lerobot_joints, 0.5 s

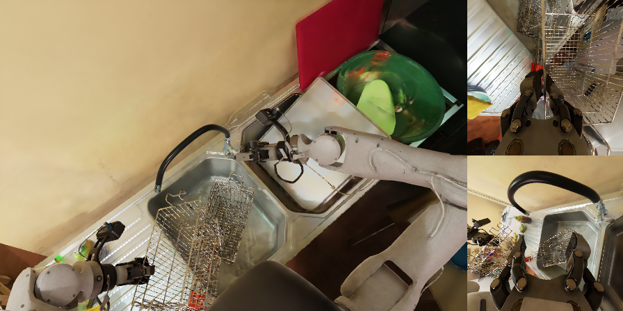R joints 88 -28 -99 -114 63 -15 14, 469 -267 388, 66 62 -43, 17 -67 -72, 83. L joints -67 -63 70 -97 -84 -27 -63, 365 116 417, -21 -58 -79, -46 -66 60, 3. Camera 169 12 1305, 31 -25 -91, -63 -78 0
{"right_j1.pos": 88.4, "right_j2.pos": -27.6, "right_j3.pos": -98.7, "right_j4.pos": -114.0, "right_j5.pos": 63.0, "right_j6.pos": -15.2, "right_j7.pos": 14.3, "right_grip.pos": 69, "left_j1.pos": -67.0, "left_j2.pos": -63.4, "left_j3.pos": 70.2, "left_j4.pos": -97.2, "left_j5.pos": -83.9, "left_j6.pos": -26.8, "left_j7.pos": -63.0, "left_grip.pos": 2}

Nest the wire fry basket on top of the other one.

{"right_j1.pos": 82.8, "right_j2.pos": -18.8, "right_j3.pos": -102.0, "right_j4.pos": -103.5, "right_j5.pos": 62.6, "right_j6.pos": -23.9, "right_j7.pos": 20.1, "right_grip.pos": 70, "left_j1.pos": -64.4, "left_j2.pos": -70.4, "left_j3.pos": 62.9, "left_j4.pos": -95.4, "left_j5.pos": -76.3, "left_j6.pos": -28.7, "left_j7.pos": -51.3, "left_grip.pos": 0}
